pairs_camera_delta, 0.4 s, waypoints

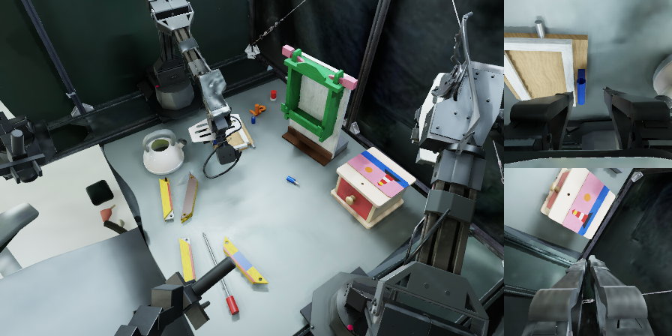R 308 -54 618, 17 25 95, 31 -93 19, 0. L -122 -99 1042, -18 22 96, -92 31 -25, 31. Camera 794, -1 -65 -76

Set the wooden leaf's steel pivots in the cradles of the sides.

R: position x=+0 y=+0 z=+0 rotation rx=+0.0 ry=+0.0 rz=+0.1 | L: position x=-5 y=+4 z=+34 rotation rx=-0.4 ry=+0.7 rz=-0.1 grip=+1
